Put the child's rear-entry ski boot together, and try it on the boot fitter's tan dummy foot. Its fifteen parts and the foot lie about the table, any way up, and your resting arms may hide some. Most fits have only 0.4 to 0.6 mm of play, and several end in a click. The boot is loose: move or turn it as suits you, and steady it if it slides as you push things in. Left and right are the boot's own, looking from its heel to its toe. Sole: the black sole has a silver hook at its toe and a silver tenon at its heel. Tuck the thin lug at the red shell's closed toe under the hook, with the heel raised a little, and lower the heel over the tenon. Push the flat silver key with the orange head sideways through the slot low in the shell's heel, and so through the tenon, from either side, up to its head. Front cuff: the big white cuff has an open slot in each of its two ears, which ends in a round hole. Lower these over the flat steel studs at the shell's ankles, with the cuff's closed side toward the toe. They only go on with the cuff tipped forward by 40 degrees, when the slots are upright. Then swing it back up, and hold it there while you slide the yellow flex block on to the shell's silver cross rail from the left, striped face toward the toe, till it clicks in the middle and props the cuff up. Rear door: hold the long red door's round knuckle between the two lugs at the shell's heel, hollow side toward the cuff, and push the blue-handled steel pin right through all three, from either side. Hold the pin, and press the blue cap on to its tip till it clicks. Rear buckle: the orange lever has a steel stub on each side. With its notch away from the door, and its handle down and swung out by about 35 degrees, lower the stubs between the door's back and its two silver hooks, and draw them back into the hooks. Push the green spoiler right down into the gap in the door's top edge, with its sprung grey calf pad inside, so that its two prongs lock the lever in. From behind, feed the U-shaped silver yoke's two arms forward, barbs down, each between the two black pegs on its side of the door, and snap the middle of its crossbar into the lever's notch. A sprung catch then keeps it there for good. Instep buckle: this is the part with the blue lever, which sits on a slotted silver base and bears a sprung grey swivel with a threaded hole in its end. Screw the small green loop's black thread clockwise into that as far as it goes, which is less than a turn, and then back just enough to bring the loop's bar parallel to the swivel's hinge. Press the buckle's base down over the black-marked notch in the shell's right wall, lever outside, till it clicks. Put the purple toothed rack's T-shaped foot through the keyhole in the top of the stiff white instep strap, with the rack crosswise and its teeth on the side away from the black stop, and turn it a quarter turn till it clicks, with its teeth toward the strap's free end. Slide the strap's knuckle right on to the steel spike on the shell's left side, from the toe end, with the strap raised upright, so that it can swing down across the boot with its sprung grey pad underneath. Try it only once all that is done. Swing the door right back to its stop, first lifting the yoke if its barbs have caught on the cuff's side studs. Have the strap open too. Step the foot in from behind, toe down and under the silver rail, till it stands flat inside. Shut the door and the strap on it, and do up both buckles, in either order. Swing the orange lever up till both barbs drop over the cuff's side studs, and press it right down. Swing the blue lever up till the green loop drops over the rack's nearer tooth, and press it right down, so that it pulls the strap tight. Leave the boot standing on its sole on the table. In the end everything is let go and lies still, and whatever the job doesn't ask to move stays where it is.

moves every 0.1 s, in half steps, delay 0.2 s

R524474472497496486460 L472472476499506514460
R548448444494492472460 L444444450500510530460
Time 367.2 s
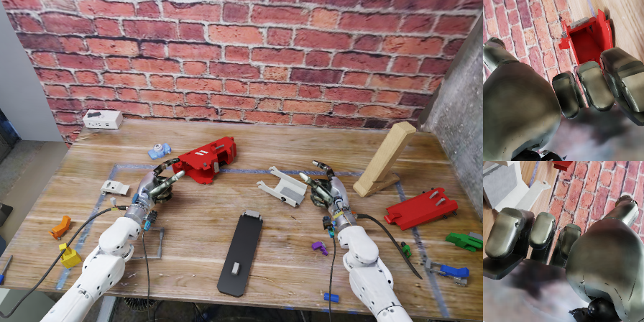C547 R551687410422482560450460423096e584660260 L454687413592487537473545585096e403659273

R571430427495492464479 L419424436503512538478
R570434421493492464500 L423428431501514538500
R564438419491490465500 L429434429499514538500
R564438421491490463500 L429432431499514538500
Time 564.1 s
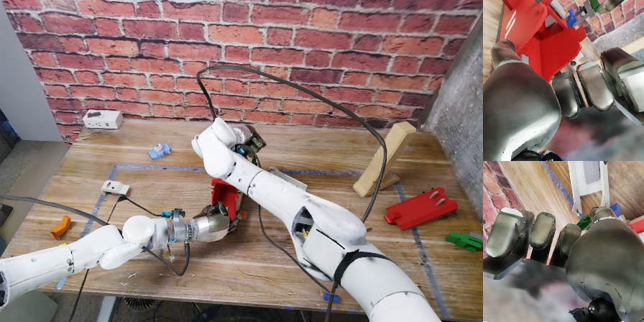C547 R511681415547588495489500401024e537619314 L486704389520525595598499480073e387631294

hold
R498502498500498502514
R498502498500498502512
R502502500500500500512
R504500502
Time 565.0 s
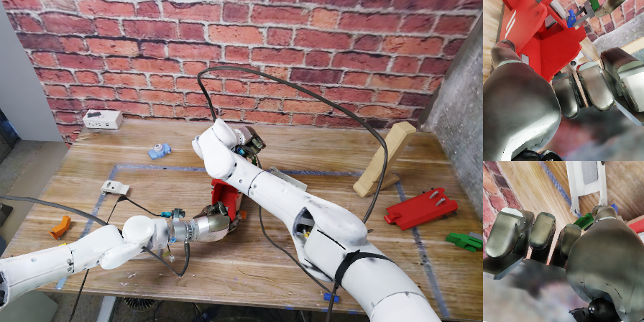C547 R511682415547588495490500401031e538620314 L486704389520525595598499480073e387631294

R498490504500500500515
R498490504502500500508
R498490506
R500492504
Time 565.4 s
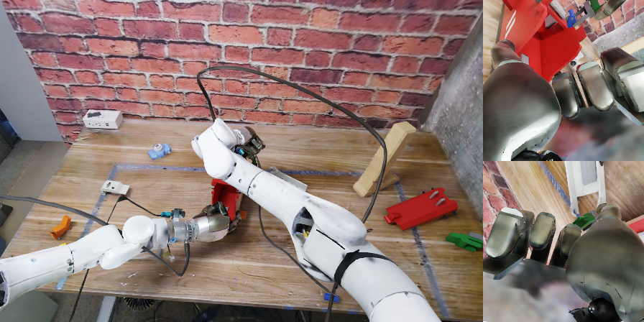C547 R510682414547588494490499401044e538619314 L486704389520525595598499480073e387631294

R502492504
R502494504
R504494506
R504494506
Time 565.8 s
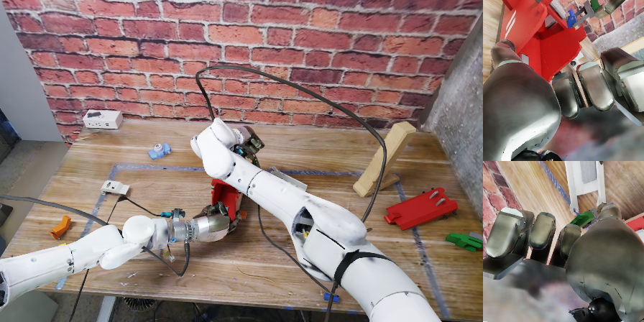C547 R509682414546588495490499400044e538619314 L486704389520525595598499480073e387631294

R504494506
R504494506
R502494506
R502494504
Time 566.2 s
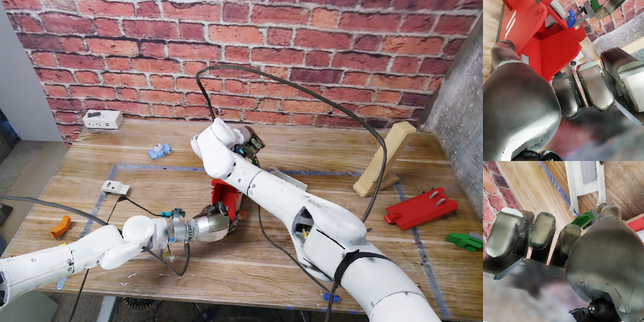C547 R510682414546588495490499401044e538619314 L486704389520525595598499480073e387631294

R502494504
R502494506
R504494506
R504494506
R502494504
R502494504
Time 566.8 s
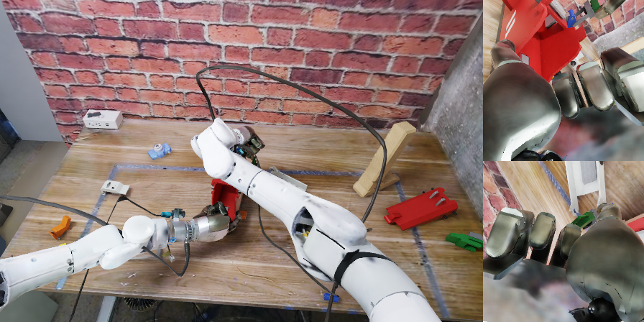C547 R510682414546588495490499401044e538619314 L486704389520525595598499480073e387631294

R502494506
R504494506
R504494506
R502494504
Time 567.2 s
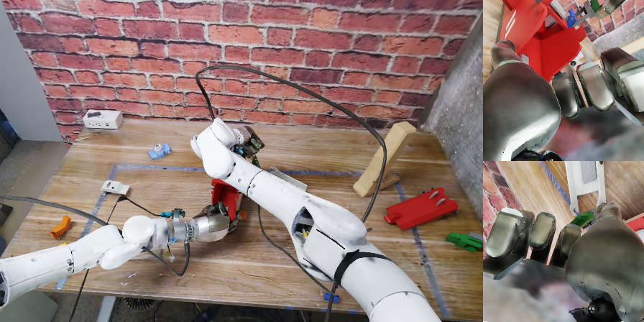C547 R510682414546588495490499401044e538619314 L486704389520525595598499480073e387631294

R502494504
R502494506
R490452507502500504500
R475408508503500508500
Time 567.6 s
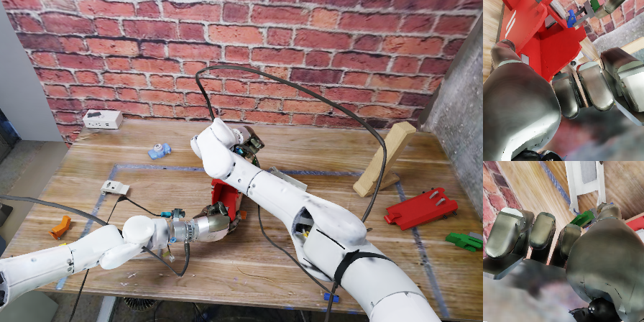C547 R510682414546588495490499400044e538618315 L486704389520525595598499480073e387631294

R481388513506500522500
R501396514508500533500
R525434510507502540500
R531464508507502540500e598510499
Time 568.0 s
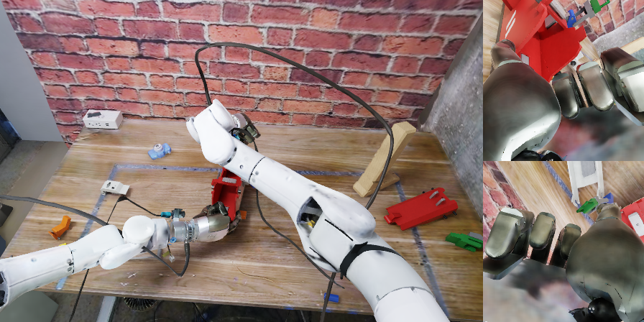C547 R505664414531595496491499400044e547616316 L486704389520525595598499480073e387631294

R528492504505502540500e591520489
R533496508507504536500
R530500504505504536500
R526504500505502538500
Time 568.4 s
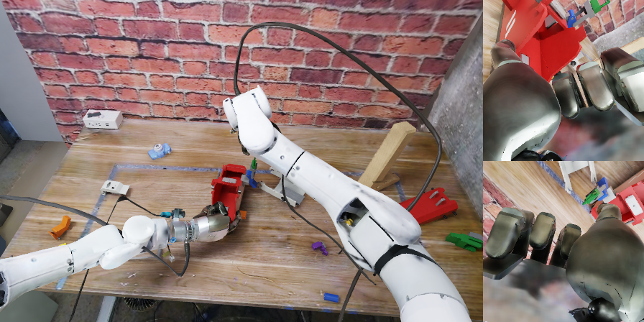C547 R508662415507600499491499400044e561619315 L486704389520525595598499480073e387631294

R526504502505502540500
R528506502505502538500e563538461
R530508502505504538500e557536460
R534506502505504536500
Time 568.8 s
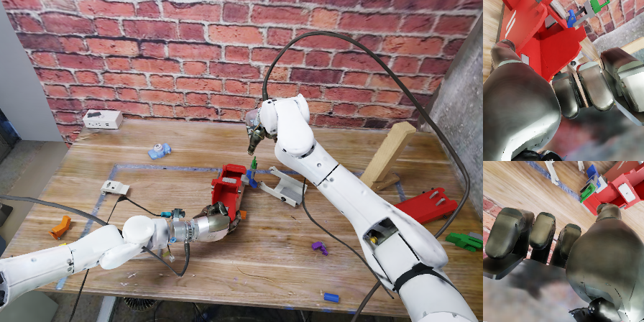C547 R509662414479598500492499400044e572627309 L486704389520525595598499480073e387631294

R532506502505502536500
R530508502505502538500
R530508502503504538500
R530512500503504536500
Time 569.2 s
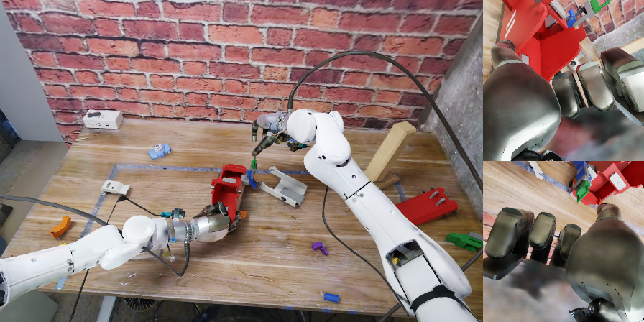C547 R512663414454589503493500400044e580635301 L486704389520525595598499480073e387631294

R528512502503504536500
R530514502503504538500
R532526502503504538500
R532540502503504536500
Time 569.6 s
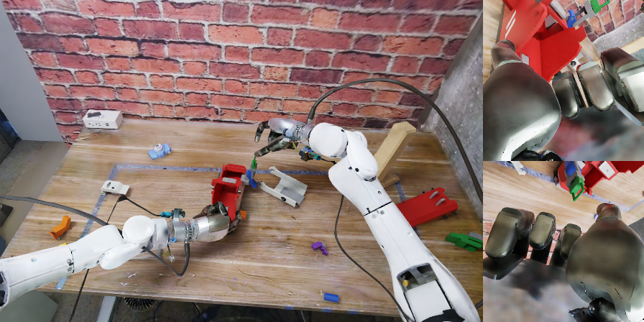C547 R514663414432573505493500400044e582642294 L486704389520525595598499480073e387631294

R524550500502502526500
R516548499499502518500
R510536501499502512500
R508528503501502510500
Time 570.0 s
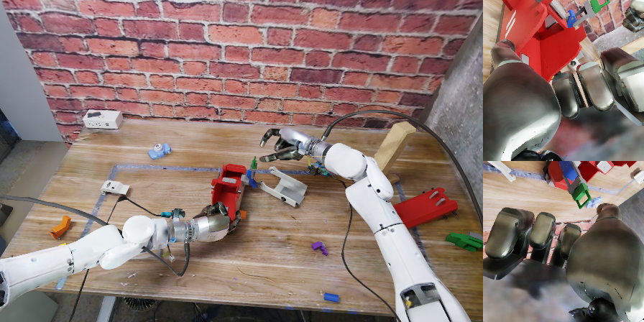C547 R518671414418557506492500400044e582647288 L486704389520525595598499480073e387631294

R506520504503502508500
R506518502500502506500
R506516502500502506500
R506514502
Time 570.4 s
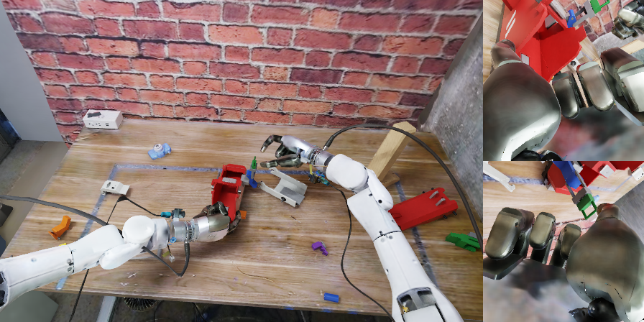C547 R519675414415552507492500400044e581649287 L486704389520525595598499480073e387631294

R506516502500500506500
R504510502
R506506506
R504494506
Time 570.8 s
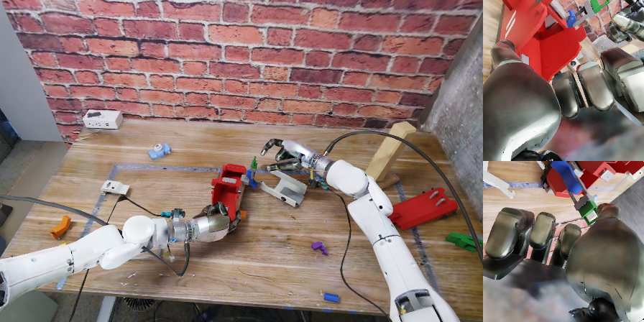C547 R519679413413549506492499400044e580649287 L486704389520525595598499480073e387631294

R502492506
R502492506
R502492506
R502494506
R502494504
R502494504
R502494504
R504494504
R504494504
R504496504
R504498504
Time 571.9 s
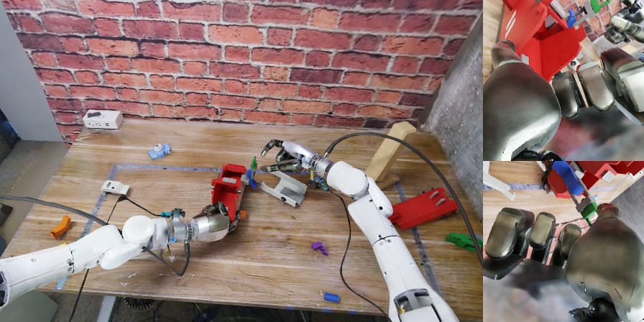C547 R519678414413549506492499400044e580649288 L486704389520525595598499480073e387631294

R504498504
R504498504
R502498504
R502496504
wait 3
R490506503502502502500
R480514503
R474520500500500504500
R476520498
R482516499
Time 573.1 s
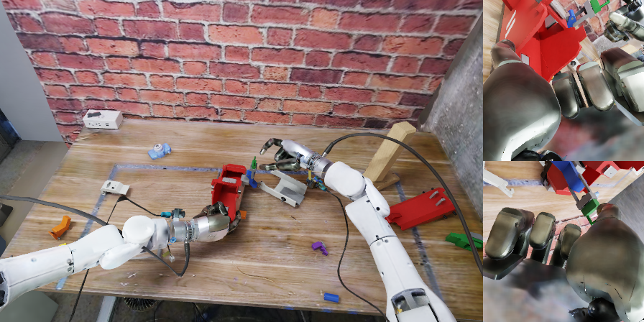C547 R517679415413548508491501400044e578649288 L486704389520525595598499480073e387631294

R484510499
R484508501
R484508501
R486508501
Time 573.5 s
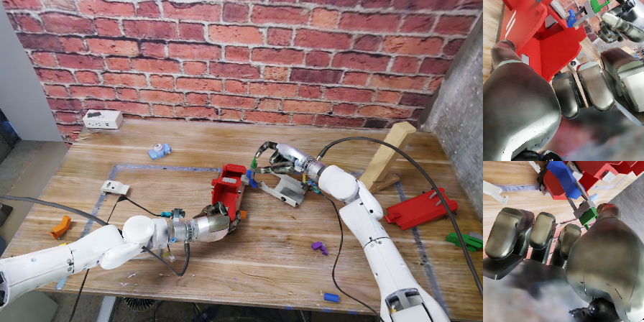C547 R514682415412547508491500400044e576650288 L486704389520525595598499480073e387631294

R490506501500500500487
R494504500500500500487
R496502498500500500462
R498502498500500500469
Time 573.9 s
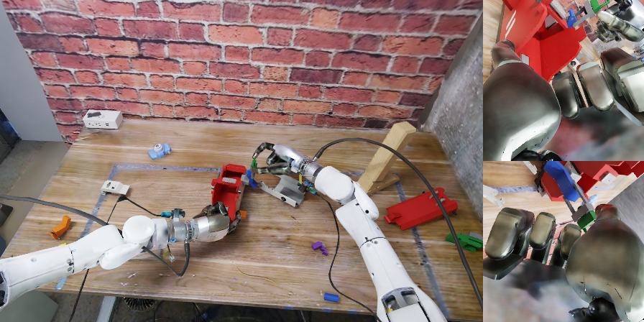C547 R512682415412547508491500400033e575650289 L486704389520525595598499480073e387631294

R498502500500500500479
R498502500500500500479
R498502498500500500479
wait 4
R500502498498516500490
R500502498498532500490
R497504490498538500490
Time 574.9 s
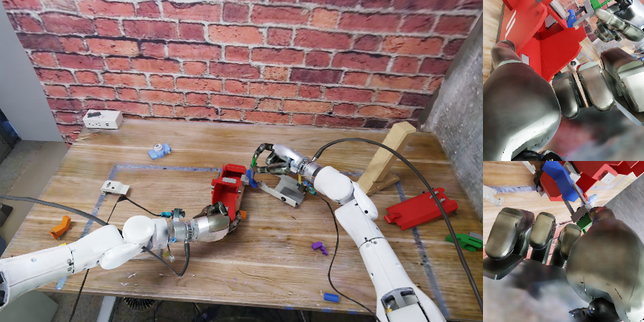C547 R512682416413548514483500401024e574653285 L486704389520525595598499480073e387631294

R497504490498538502490
R497502492498538502490
R498502494498540502490
R496502494498540502490
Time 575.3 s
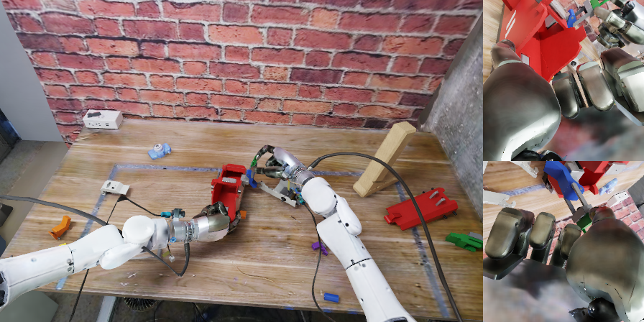C547 R512682415420548537458499409024e569661275 L486704389520525595598499480073e387631294

R496502494500540502490
R496502496498540502490
R496502496498540502490
R496502496498540502490
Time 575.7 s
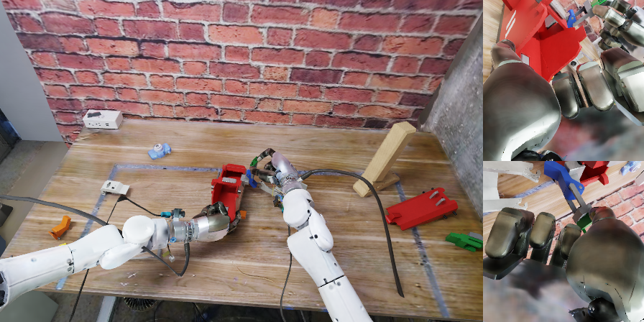C547 R512683415433548557434498425024e557665270 L486704389520525595598499480073e387631294

R496502496498540502490
R496502498498540500490
R496502498496540500490
R496504498498524502490
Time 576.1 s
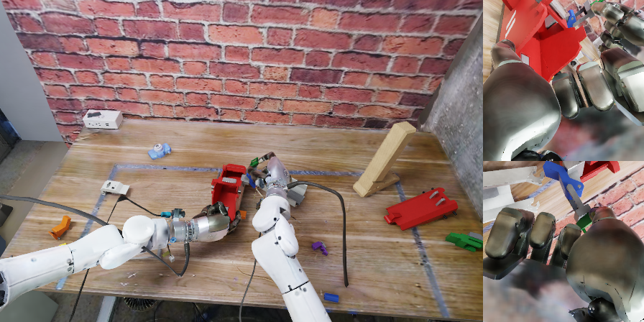C547 R511683414452548573416498446024e542665270 L486704389520524595598499479073e387631294

R498504500498508502490e488494507
R502504502e508500505
hold
R502504500
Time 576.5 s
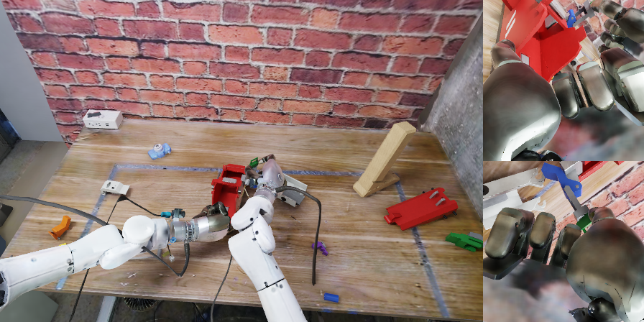C547 R511682414457548576412497452023e535664270 L486704389520525595598499479073e387631294

R502504500
R502504500
R502504500
R502504500
R502504500
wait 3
R500502500498514500490
R500502500498528500490
R500504500498522500490
R500504500498508500482e490494507
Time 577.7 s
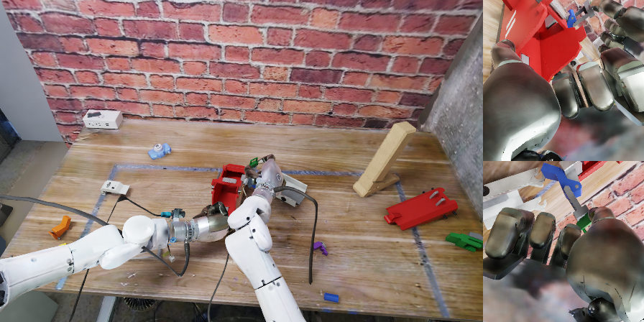C547 R511682414463548579409497459022e533662271 L486704389520525595598499479073e387631294

R504504500500502500482e508502503
R504502500500500500483
R504502500
R504502500
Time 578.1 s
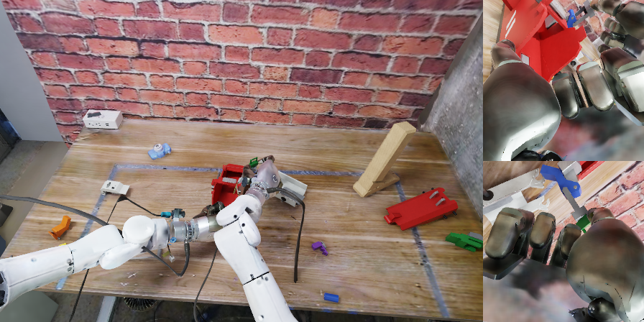C547 R510682414466548581407497462021e530661273 L486704389520525595598499480073e387631294

R504502500
R504502500
R504502500
R504502500
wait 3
R502502500500484500490
R504502500500470500490
R506502498502462498490
R506500498502460496490
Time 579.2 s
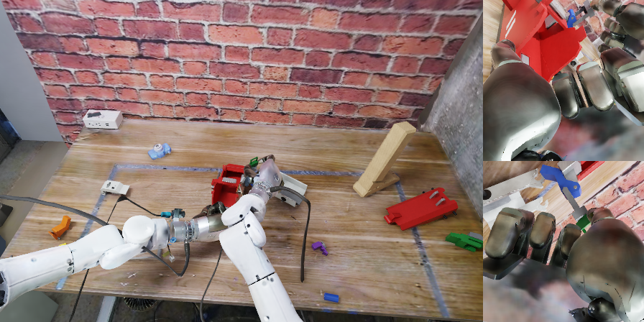C547 R511682415457548576412495453021e536662272 L486704389520525595598499480073e387631294

R506502498502460496490
R506502500502462498490
R506500502502462498490
R506500502502462498490
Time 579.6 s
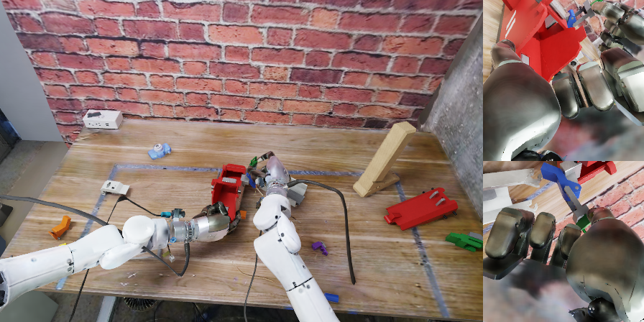C547 R511682414438547562428496431021e554665271 L486704389520525595598499480073e387631294

R506500502502460498490
R506500502502460498490e576472523
R506500504502462496490
R504500506504462496490
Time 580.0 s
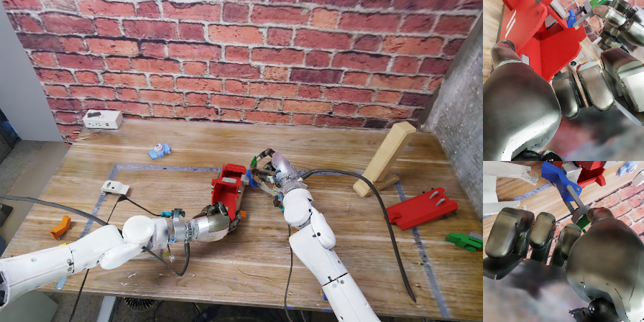C547 R511682414423546543449496414021e568662273 L486704389520525595598499480073e387631294

R502500504502478498490
R502502504502492498490
hold
hold
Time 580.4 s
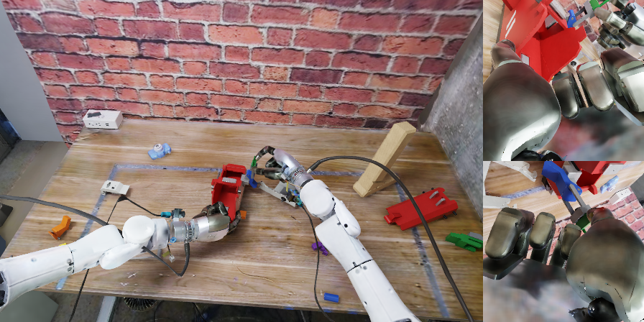C547 R512682414417547531464498407021e575658277 L486704389520525595598499480073e387631294

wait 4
L500502500
L500504498
R500502500500500498516 L500504498502500500514
R500502500500500498516 L500504498502500500512
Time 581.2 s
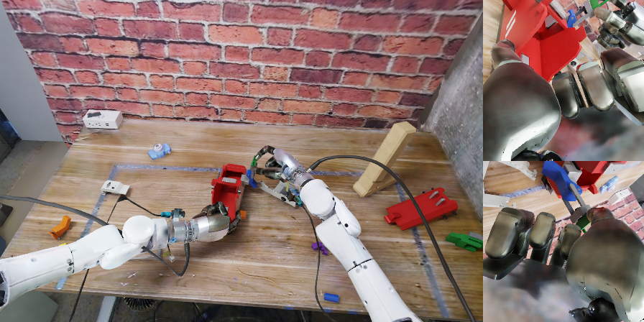C547 R512682415417547531465498407021e576658277 L486704389520524595598499480073e387631294

R500502500500500498513 L500504498500500500512
R490494499
R488492499 L505486508
R488492499 L505484508
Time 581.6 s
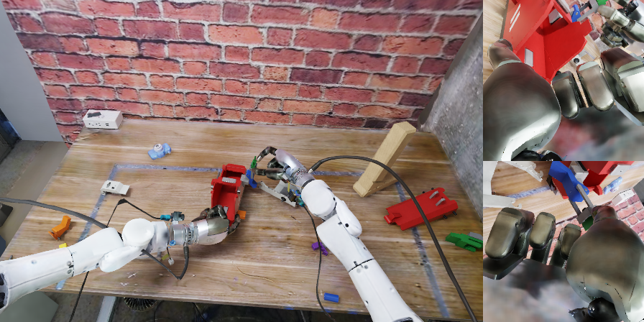C547 R513684415418548531463498407031e576658277 L485707388520526595598500479079e387632294

R488492497 L505484508
R492492497500498502515 L505486508504498498515
R494490496500498502515 L504486506504498498515
R494492496500498502509 L506486504502500498508
R494494496 L508486501
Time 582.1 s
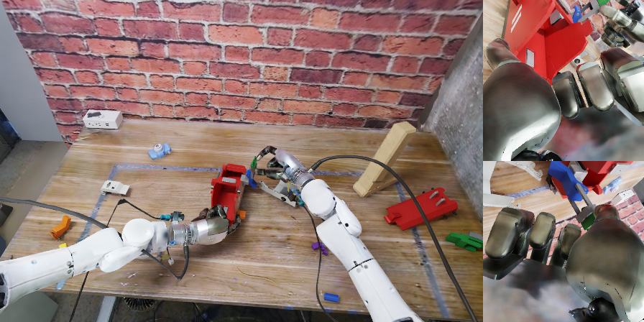C547 R513683415418548531464498407043e576658278 L485707388519525595598500481092e387632294

R492496497 L506486504
R492496497 L506484506
R490496497 L506484506
R490496497 L504488506
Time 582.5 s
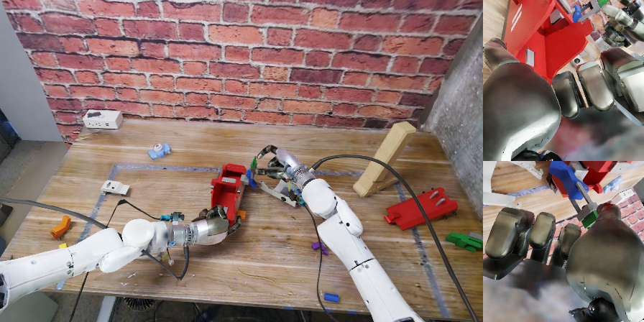C547 R514683415418548531463498407045e576657277 L485706388519525595598500480093e387632294

R490496497 L504490506
R490496497 L504490506
R490496497 L504490506
R492496497 L504490506
R494496496 L504490506
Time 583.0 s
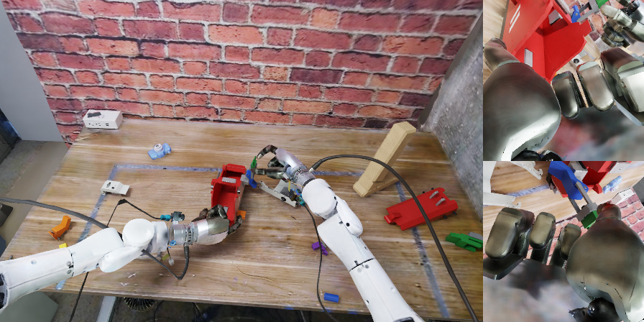C547 R513683415418548531464498407045e576657277 L486706388519525595598500480093e387631294

R496498498 L504490504
R496500498 L502494502
L502496500
hold
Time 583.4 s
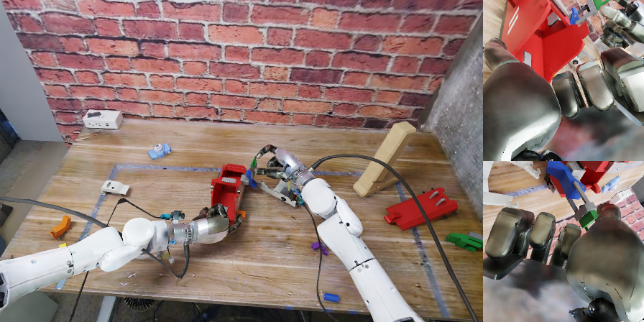C547 R513682415418548531464498407045e576657277 L486705388519525595598500480093e387631294

hold
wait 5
R525496492498502496500 L488492475500496498500
R553490484497504492500 L476486448500492498500
R573486483497506490500 L471492430496492498500
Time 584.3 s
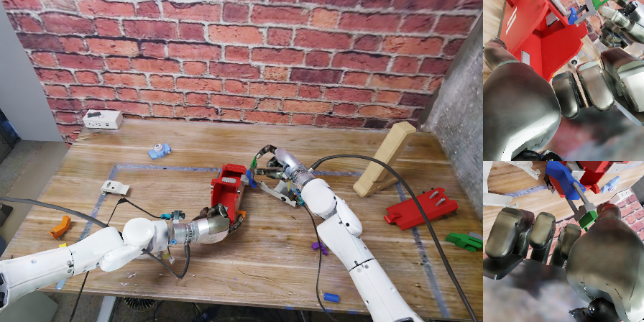C547 R514682413418549530464497407045e578657276 L485702387517523596598499482093e384630291

R571514489493510482540 L460502443494484494460
R562542495488514473540 L445504464491474491460
R538536497490510479531 L458508477493478492465
R532532498491508481513 L458508477493478492485
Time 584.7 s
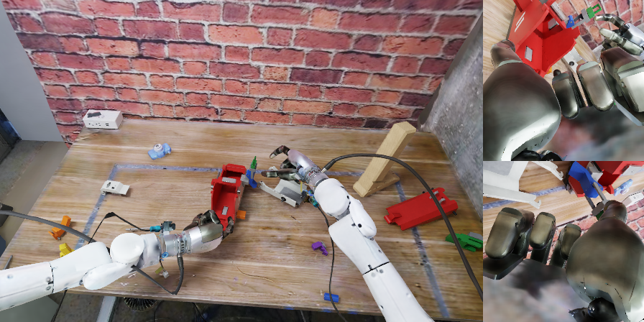C547 R527687411427561532457496410085e582656274 L476701379506526596600494496048e378627285

R544540501490510475506 L450504478493472490494
R536530503492508478500 L460508481493480492500
R534530503492508478500 L462508479493480492500
R544540503490512473500 L450504480491472491500
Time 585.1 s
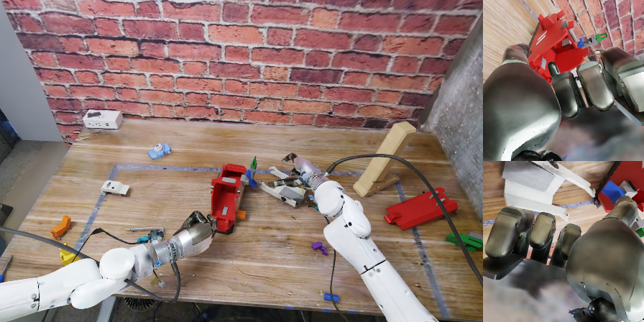C547 R532694411437571532452496412093e583655276 L469700377493528596599489510035e375626280

R536532501491510481500 L460506481493480492500
R532534502491508481500 L462506479493480492500
R546542505488512473500 L450506480493472490500
R534532503490510479500 L462506481493480492500
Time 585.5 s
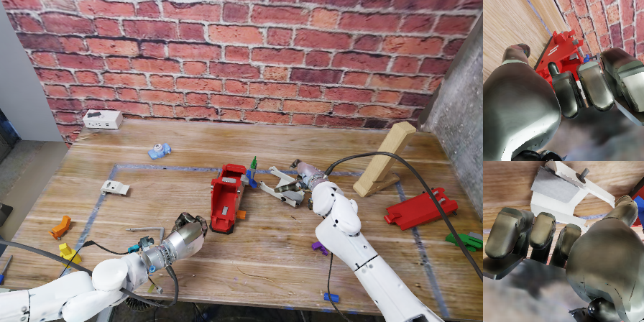C547 R541703410453583530444499417093e582654279 L459699375477533592594482530035e373624276

R508506505497502492500 L460508479491478493500
R500494506 L444502480491470491500
R504496504 L438502476491464489500
R504496504 L438504474491464487500
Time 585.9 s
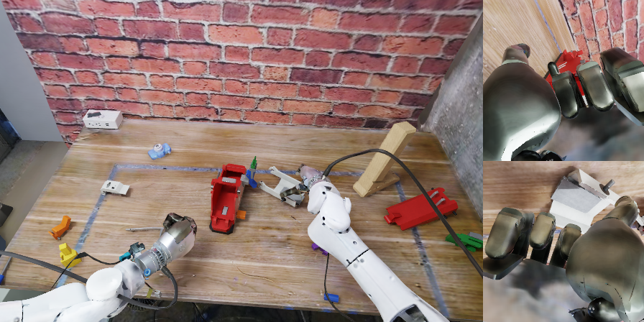C547 R543706410459587528443499418093e581652282 L449699372462539584585478549035e372623273

R504496504 L440504474491466487500
R504496504 L438504476491466489500
R504496504 L438504476491466489500e495502480
R504496504 L438502478491466487500e497502482
